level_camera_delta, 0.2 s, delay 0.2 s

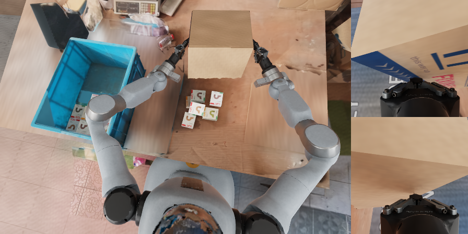R 345 809 635, -35 -7 93, -1 -100 -8, 0. L 15 818 672, 57 -7 82, 2 100 7, 0. Camera 1059, -7 96 27, 100 7 0

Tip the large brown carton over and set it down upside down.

R469543476492494499500 L519537468494506498501
